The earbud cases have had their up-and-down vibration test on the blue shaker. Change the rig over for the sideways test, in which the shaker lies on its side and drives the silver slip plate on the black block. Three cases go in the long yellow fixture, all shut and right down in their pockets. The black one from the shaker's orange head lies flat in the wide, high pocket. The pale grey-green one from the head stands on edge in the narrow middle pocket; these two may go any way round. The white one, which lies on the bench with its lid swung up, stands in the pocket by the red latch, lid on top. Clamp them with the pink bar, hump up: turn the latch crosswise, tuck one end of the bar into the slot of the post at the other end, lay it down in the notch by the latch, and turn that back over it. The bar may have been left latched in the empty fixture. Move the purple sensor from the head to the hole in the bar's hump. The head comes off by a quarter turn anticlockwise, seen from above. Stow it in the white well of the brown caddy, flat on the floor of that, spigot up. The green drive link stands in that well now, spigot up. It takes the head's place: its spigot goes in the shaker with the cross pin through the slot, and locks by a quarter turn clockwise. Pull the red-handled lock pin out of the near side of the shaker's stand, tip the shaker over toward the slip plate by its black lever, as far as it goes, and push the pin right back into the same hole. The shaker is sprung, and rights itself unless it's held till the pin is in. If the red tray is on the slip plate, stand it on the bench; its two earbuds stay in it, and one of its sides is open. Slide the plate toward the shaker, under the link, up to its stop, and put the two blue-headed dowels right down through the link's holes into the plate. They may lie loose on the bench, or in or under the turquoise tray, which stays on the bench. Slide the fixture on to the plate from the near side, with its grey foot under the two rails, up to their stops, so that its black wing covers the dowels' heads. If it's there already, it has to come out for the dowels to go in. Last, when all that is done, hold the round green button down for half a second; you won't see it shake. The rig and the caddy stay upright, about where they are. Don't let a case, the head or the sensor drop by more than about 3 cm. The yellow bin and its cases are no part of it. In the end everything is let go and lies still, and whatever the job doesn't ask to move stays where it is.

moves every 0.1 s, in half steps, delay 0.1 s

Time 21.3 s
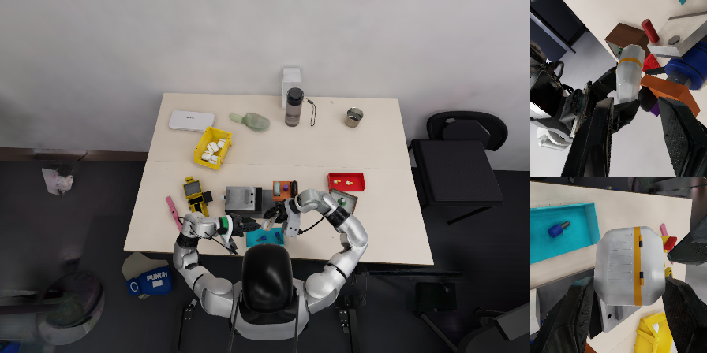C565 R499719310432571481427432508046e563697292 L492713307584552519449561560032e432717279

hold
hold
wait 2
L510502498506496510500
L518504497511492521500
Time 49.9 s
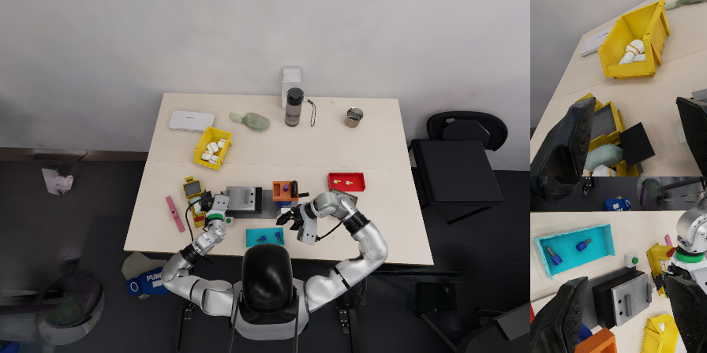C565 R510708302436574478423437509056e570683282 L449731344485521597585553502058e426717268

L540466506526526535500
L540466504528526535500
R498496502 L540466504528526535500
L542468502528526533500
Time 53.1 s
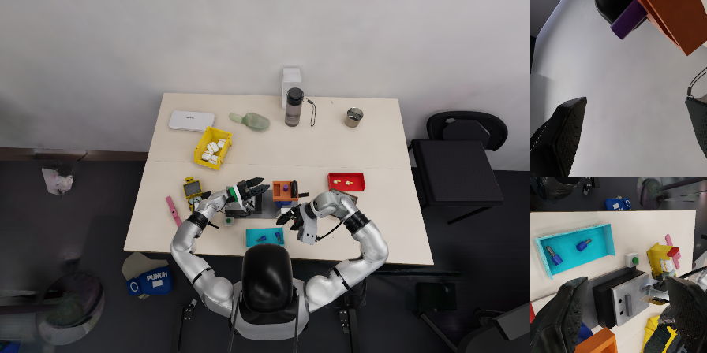C565 R511709302436574478423437510056e570681282 L500714345593506535470566569072e437700289

L526500501524520535500
L526500501524520535505
L524500499524520535505
L522502499522520533500
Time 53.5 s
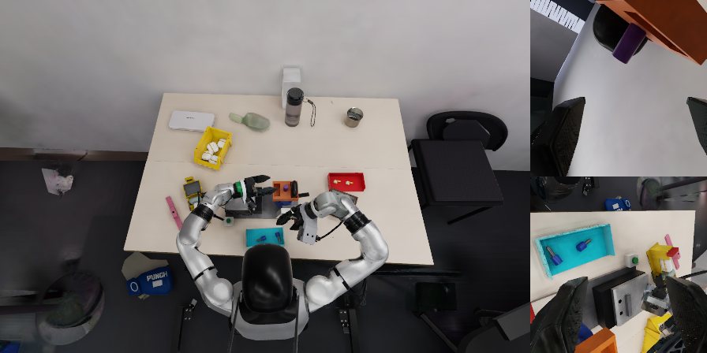C565 R511709302436574478423437510056e570681282 L506715344595521524469549581076e443696293

L522502499522520535500
L522502501524520535500
L520502501524518535500
L520504501524518533500
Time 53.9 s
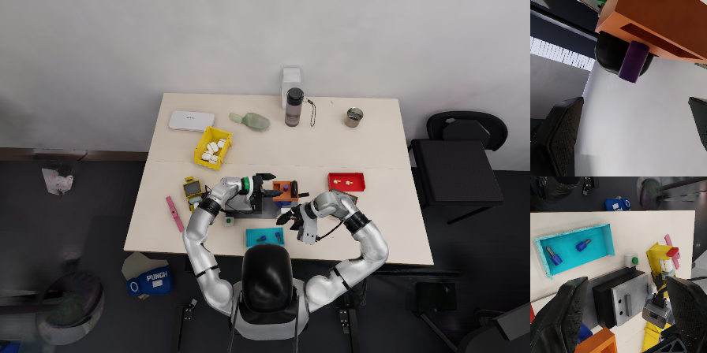C565 R510709302436574478423437510056e570681282 L511716343591538514473531591076e449691296

L520504499524518533500
L518502501525518531500
L514500503521514527500
L512498505519512523500
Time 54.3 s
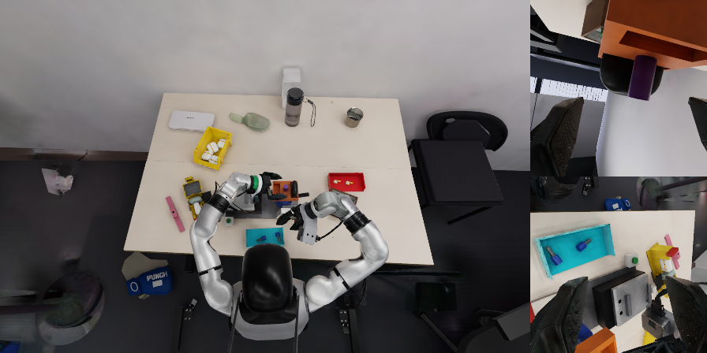C565 R510709302436574478423437510056e570681282 L516718341585552509481514597076e455688297

L510496506517510521500
L510494506517510521500
L510492506517508519500
L508492506515506517500
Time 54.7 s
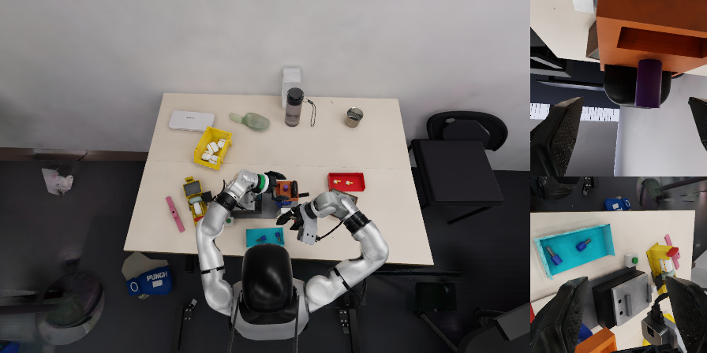C565 R510709302436574478423437510056e570681282 L519719340578562507488504599076e459686298

L502492508510504510500
L498490508506500504500
L496488510506498500500
L498486508
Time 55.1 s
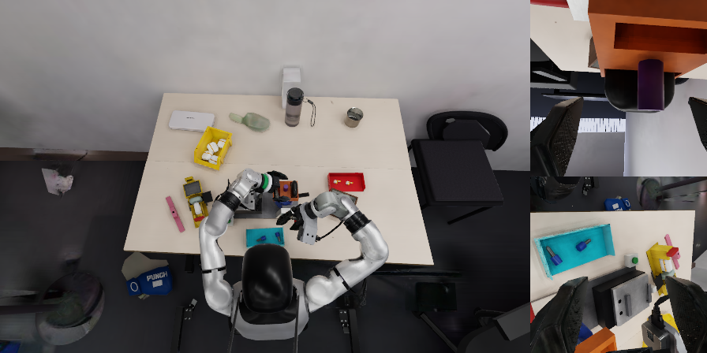C565 R510709302436574478423437510056e570681282 L519720340576565506491501600076e461685298

L500486508e504486496
L498488508
L500490506
L500496504
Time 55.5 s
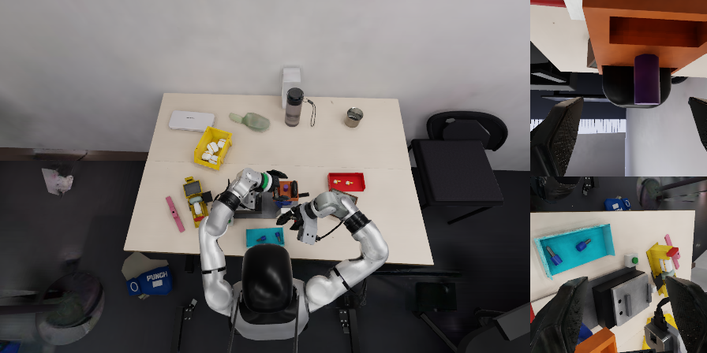C565 R510709302436574478423437510056e570681282 L519719341576565507491500600076e461684298

L500494504
L500496502
hold
hold
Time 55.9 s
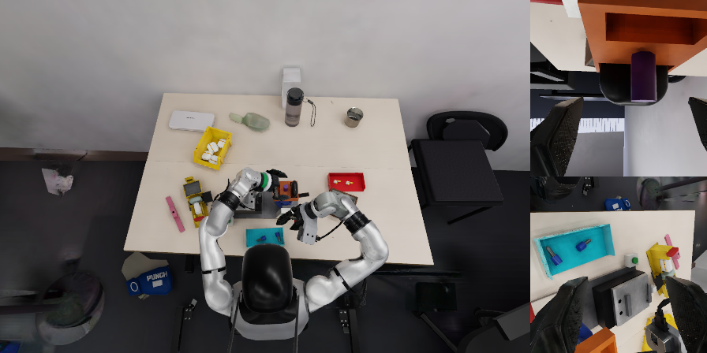C565 R510709302436574478423437510056e570681282 L519718341576564508490499599076e462684298

hold
L512508501
L520516501500498500500
L520518503
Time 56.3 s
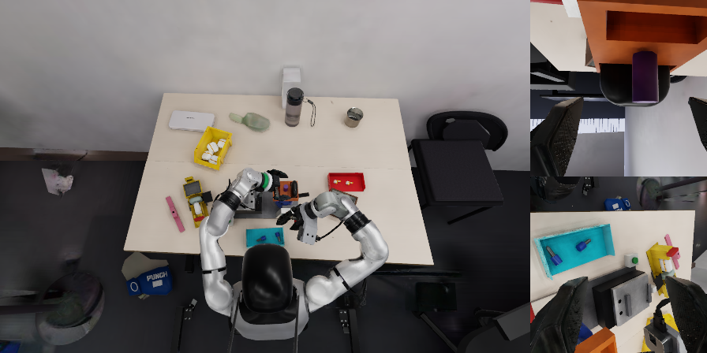C565 R510709302436574478423437510056e570681282 L521719341576565508490499600076e463684298

L516516503
L514514503
L512512503
L512512505
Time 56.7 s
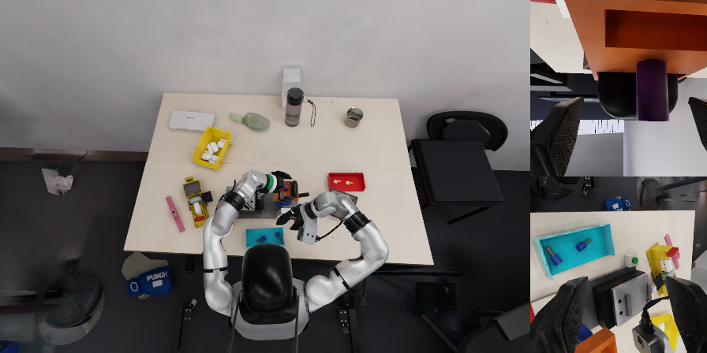C565 R510709302436574478423437510056e570681282 L523722341576565509489499599076e465686298

L508508502
L508508502
L508508502
L506508502
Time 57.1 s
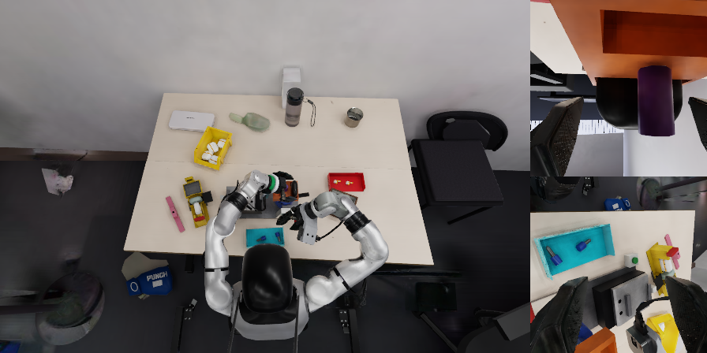C565 R510709302436574478423437510056e570681282 L525723342576565509489499599076e467687298

L502504502
L498502502498498500474
L498502502498498500474
L500502500498500500485
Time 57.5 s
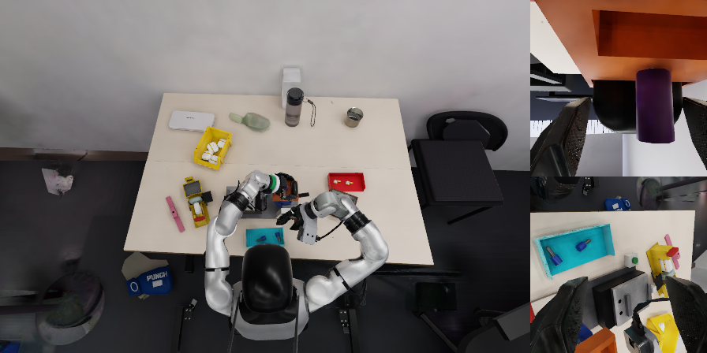C565 R510709302436574478423437510056e570681282 L525723342576565510489499599062e467687299

L500504498498500500489
L500502498498500500489
L500502498498500500489
hold
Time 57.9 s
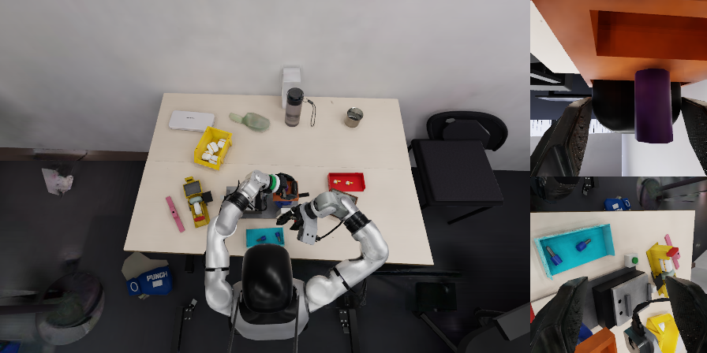C565 R510709302436574478423437510056e570681282 L526723342576564509489499599062e468687298

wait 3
L500484500
L500466500
L500450502
L500442502
L500462502
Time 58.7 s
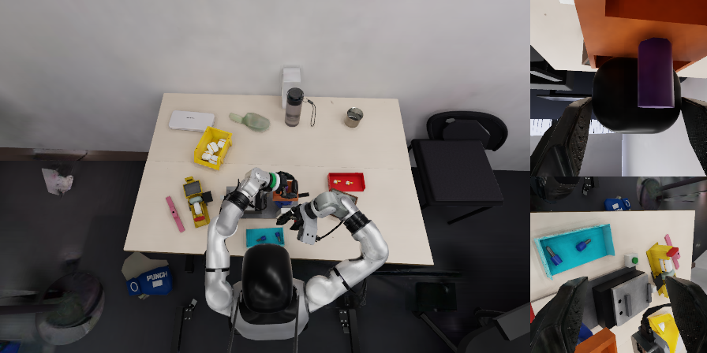C565 R510709302436574478423437510056e570681282 L525717342575565508489500599062e468685298

L500480502
L500486506500498496490
L500482506498496494490
L495468512495488486490
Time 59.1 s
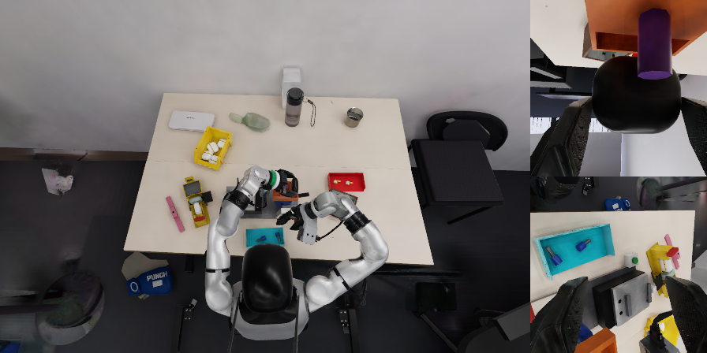C565 R510709302436574478423437510056e570681282 L525715342576564508488502599062e469683298

L493458516489484479490
L487452517485478473490
L485452517483476469490
L479462513482476467490
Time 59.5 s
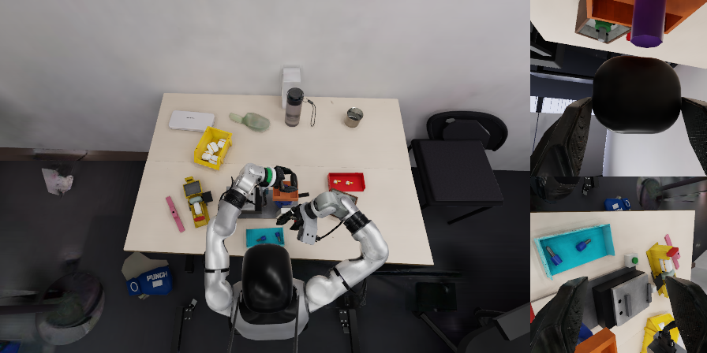C565 R510709302436574478423437510056e570681282 L523708345583554514476513596062e465683297

L482470507480478465490
L480476503480478465490
L480478501480478465490
L480480499480480465490
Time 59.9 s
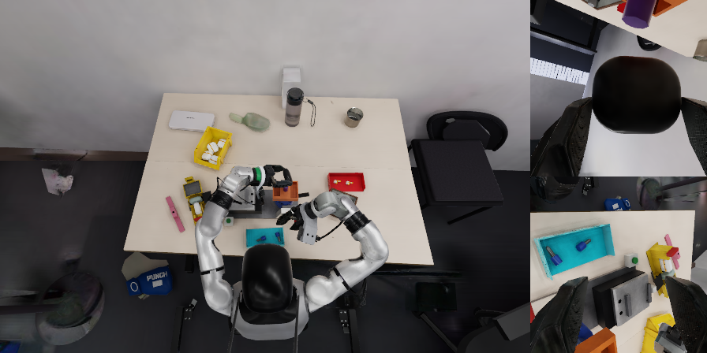C565 R510709302436574478423437510056e570681282 L517706348589540522465531588062e456685297

L480480497480480463490
L478482497482478463490
L478480497484478461490
L478480497484478461490
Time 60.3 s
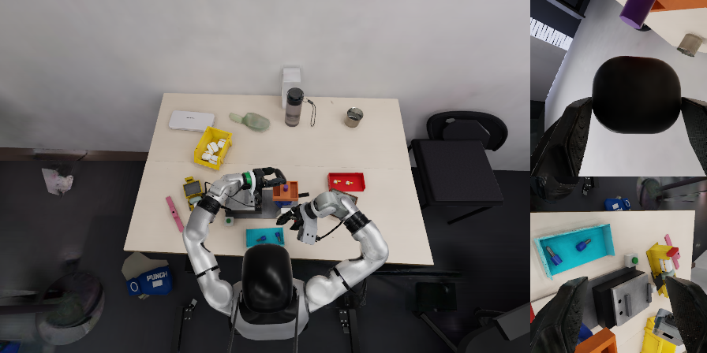C565 R510709302436574478423437510056e570681282 L510707348591526532459550576062e446690294

L476478497484480461490
L474480497484478461490
L472480497484478461490
L472480499484478461490
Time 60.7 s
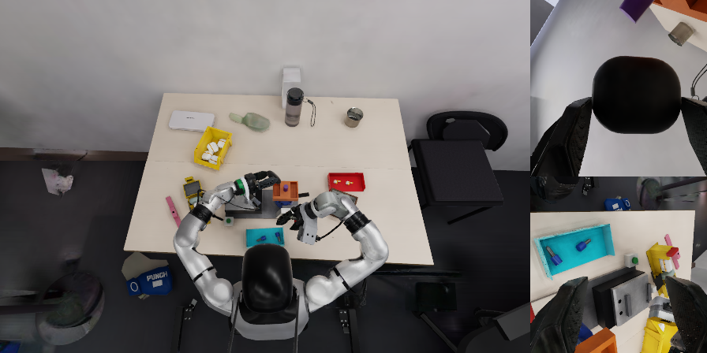C565 R510709302436574478423437510056e570681282 L503708348589513543461568562062e438696290

L470480501486478461490
L468482501486476461490
L466484500484476461490
L466484500484476461490
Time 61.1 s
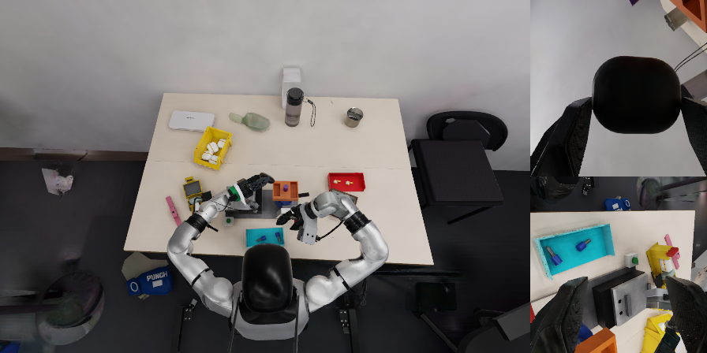C565 R510709302436574478423437510056e570681282 L497709349583501555468582547062e433700285

L464486500484476463490
L462488500484474463490
L462490500484474463490
L462490500482476463490
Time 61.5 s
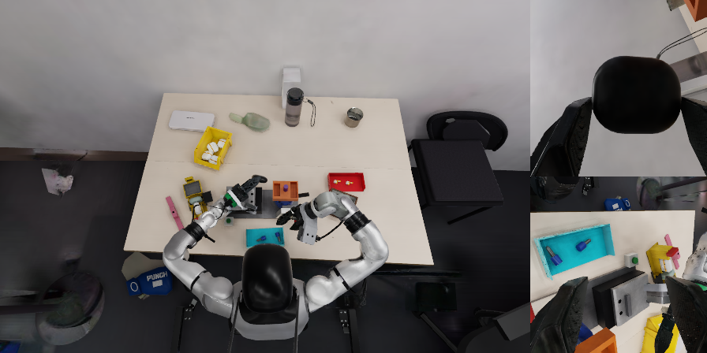C565 R510709302436574478423437510056e570681282 L490711349573493568480593531062e429704281

L460492500482476463490
L460492500484476463490
L460494500484476465490
L460494502484476465490
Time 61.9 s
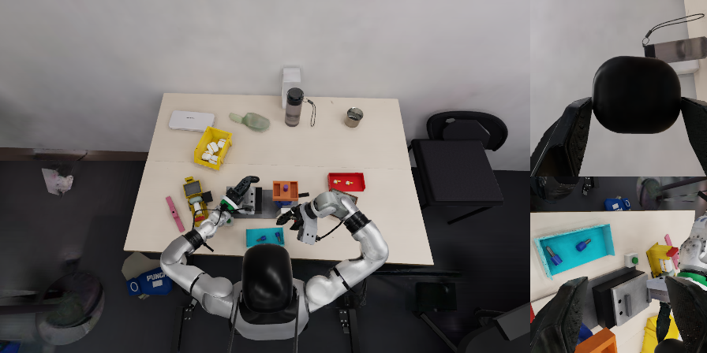C565 R510709302436574478423437510056e570681282 L482713349560489580496599516062e427706277

L460496502482476465490
L460496500482476465490
L458498500482474465490
L458498500482474465490
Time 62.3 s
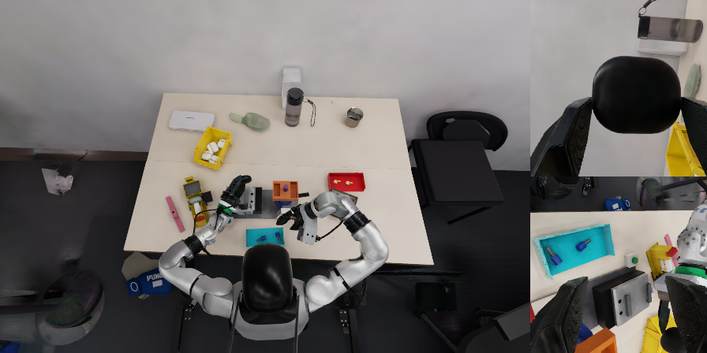C565 R510709302436574478423437510056e570681282 L475716349544491589514599503062e426708275

L460500500482476465490
L460500500482478465490
L460500500482476467490
L460502500482476467490
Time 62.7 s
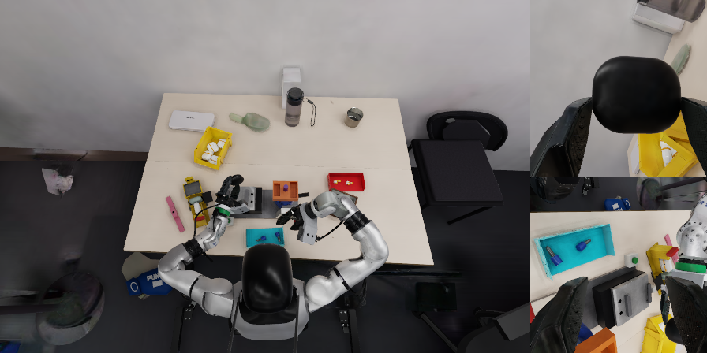C565 R510709302436574478423437510056e570681282 L467719350528497596535594493062e425710272

L460504500482476467490e499518488
L460506500480478467490e501518488
L460500502482478467490
L460498502482478467490
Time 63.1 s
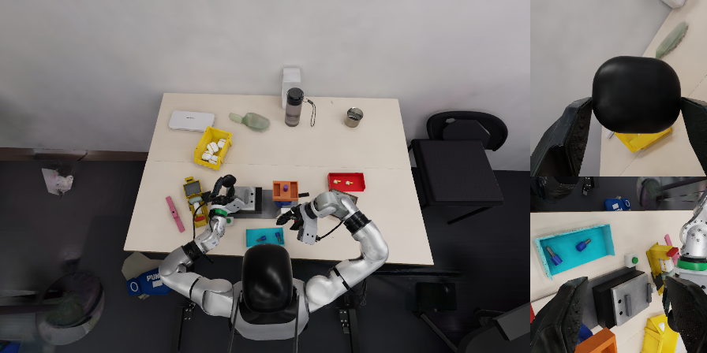C565 R510709302436574478423437510056e570681282 L459722350513507599554583487062e425713271

L460504502482478467490
L458506502480478467490
L458508502480476467490
L454512504479476469490
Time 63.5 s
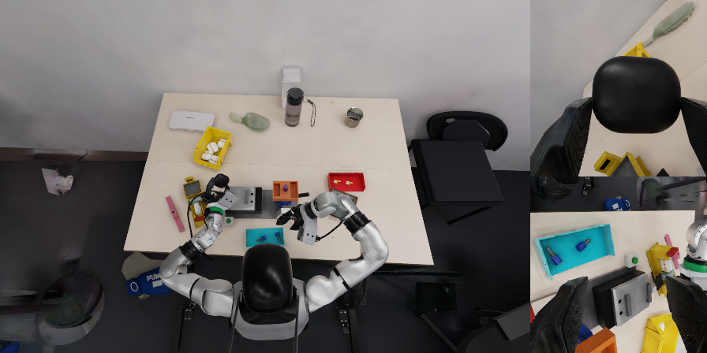C565 R510709302436574478423437510056e570681282 L453725350502519598571569485062e426714271

L454514502479476469490
L452514504479474469490
L454514504477474469490
L454514504477476469490
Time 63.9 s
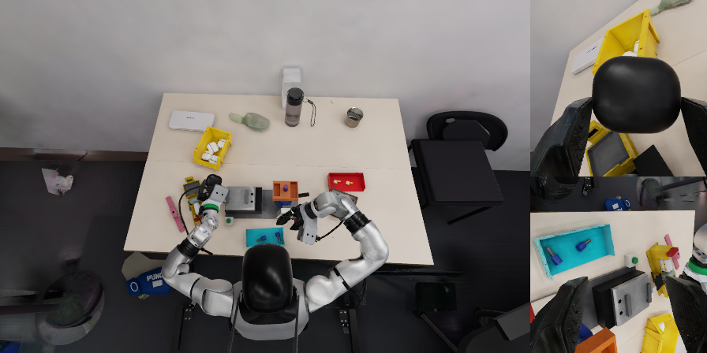C565 R510709302436574478423437510056e570681282 L446729351492534594585551488062e427715272

L452514502479476471490
L454518502479474471490
L454518504479474471490
L454522504479472471490
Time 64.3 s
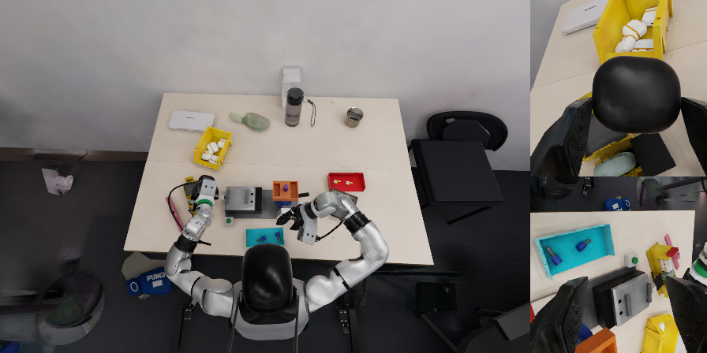C565 R510709302436574478423437510056e570681282 L438733352486549586594533496062e428715274

L452524502479472471490
L454528502479472471490
L452528502479472471490
L456530502481474473490
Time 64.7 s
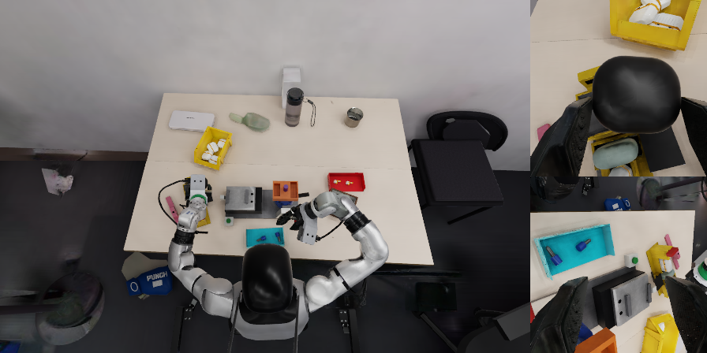C565 R510709302436574478423437510056e570681282 L430738352482563576598516510062e430714278

L462530500485476477490
L472526499489480481490
L484512499494488490490
L488506501496492492490
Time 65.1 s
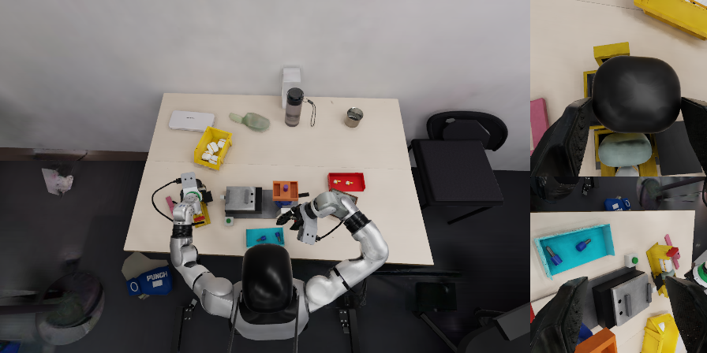C565 R510709302436574478423437510056e570681282 L425744352480572567597506523062e432713281

L490504504496494494490
L488504503496492494490
L488506503496492496490
L486506503496494496490
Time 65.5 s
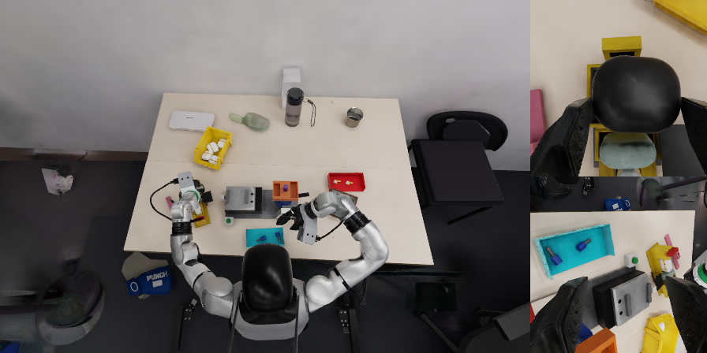C565 R510709302436574478423437510056e570681282 L423746352481575563596501528062e433712283

L486504503498494496490
L486504503498494498490
L492500504
L496494504
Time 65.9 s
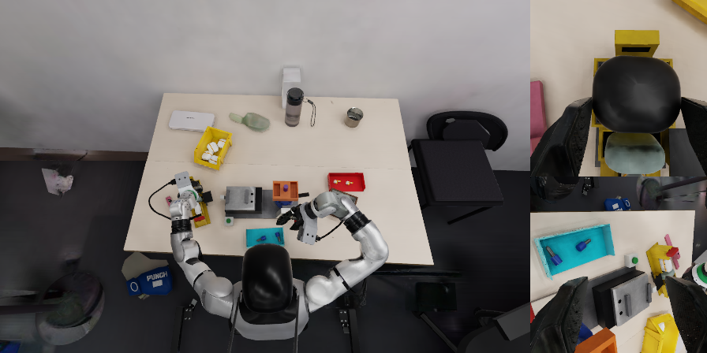C565 R510709302436574478423437510056e570681282 L421748352481577560595498533062e434711284

L498492504
L500490504
L498490504
L500490504
L500490504
L500492504
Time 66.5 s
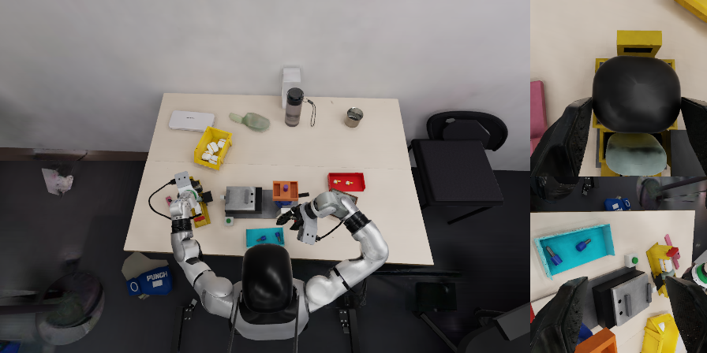C565 R510709302436574478423437510056e570681282 L421748352480577561595499532062e434711284

L500496502
hold
hold
hold
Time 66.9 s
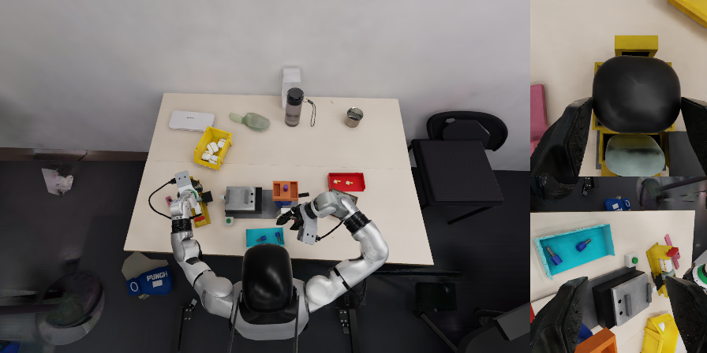C565 R510709302436574478423437510056e570681282 L421747353480577561595500532062e434711284

hold
L498506502
L498512506
L496512504500500498490
L498510502
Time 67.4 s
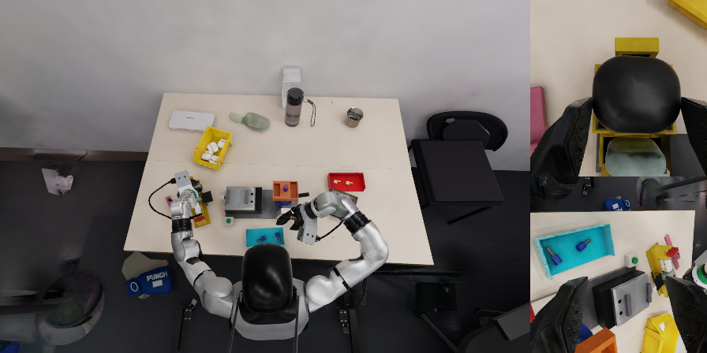C565 R510709302436574478423437510056e570681282 L421748353480576562595499531062e434711285

L500504500
L498506498
L500508500
L500512500
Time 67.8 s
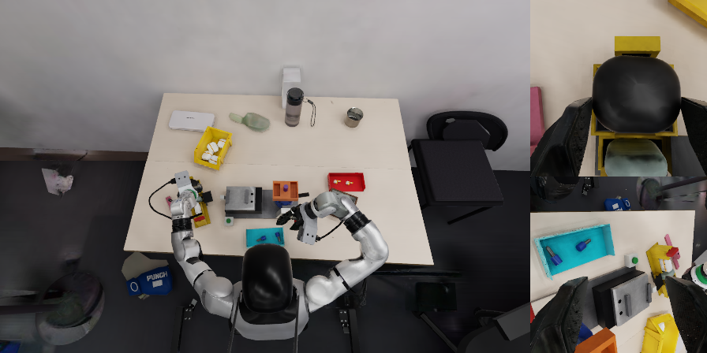C565 R510709302436574478423437510056e570681282 L421748354481576562595499531062e434711285

L500514498
L500518496
L500516498
L502512500
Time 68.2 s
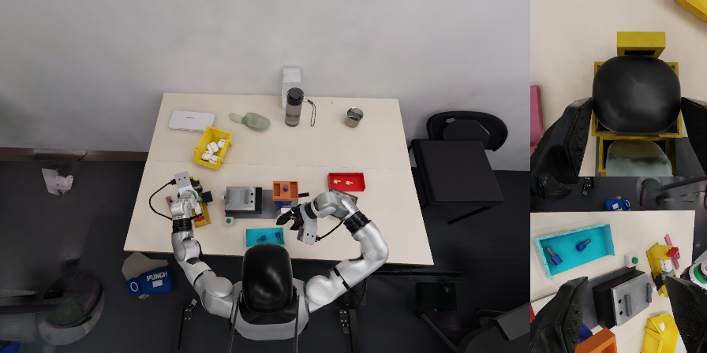C565 R510709302436574478423437510056e570681282 L421750354481576562595499531062e434711284

L502510498
L500506498
L502506498
L502506498
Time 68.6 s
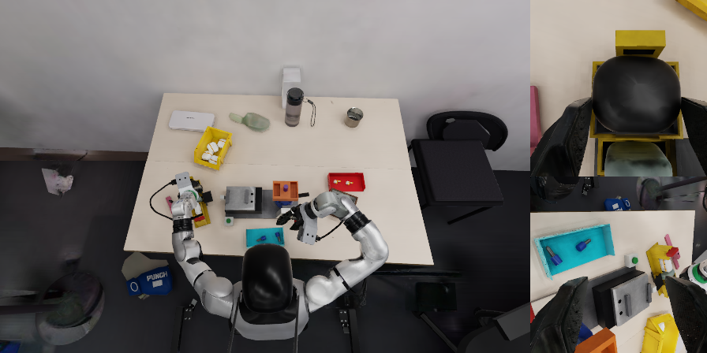C565 R510709302436574478423437510056e570681282 L421751354481576562595498531062e435712284

L502506498
L500504498
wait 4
L500502500500500500514
L500502500500500500511
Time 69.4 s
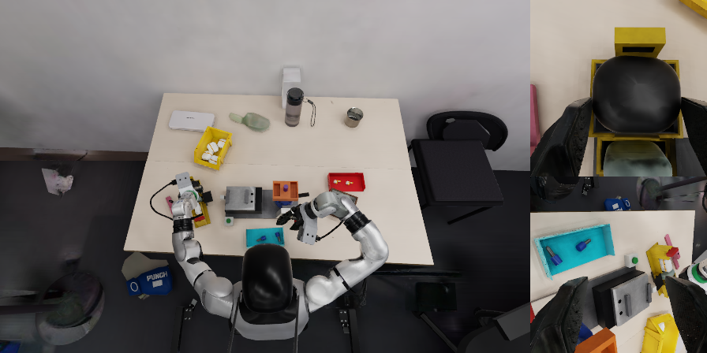C565 R510709302436574478423437510056e570681282 L421751353481576562595498531065e435712284

L500500500500500500507
hold
hold
hold
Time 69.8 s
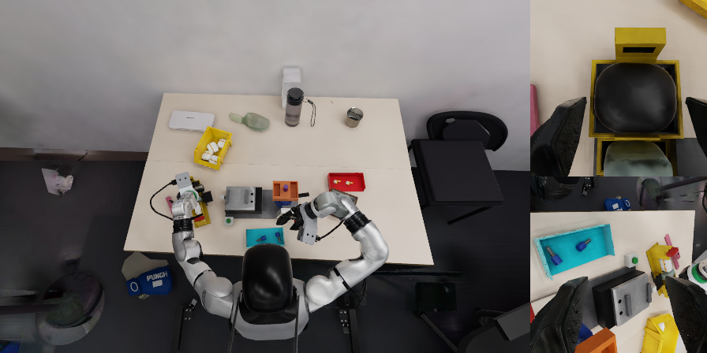C565 R510709302436574478423437510056e570681282 L421751353481576562595498531072e434712283

L499474480502498500500
L498446458504496502500
L486442449510494500500
L470450453516490499500
L454462454516486501500
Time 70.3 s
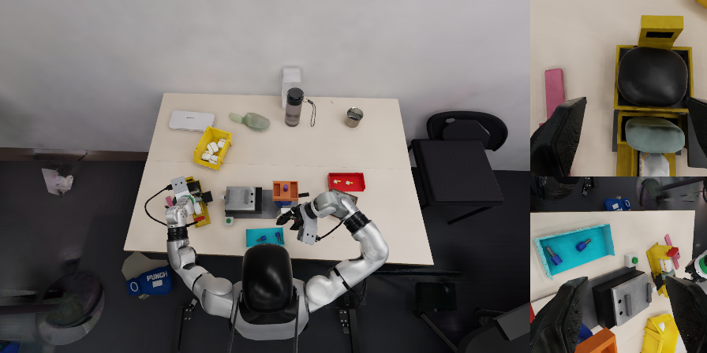C565 R510709302436574478423437510056e570681282 L416746344475575561593500537072e430714277

L454480456514488499476
L452498458512490497476
L452506460510492494487
L465500474510494496500
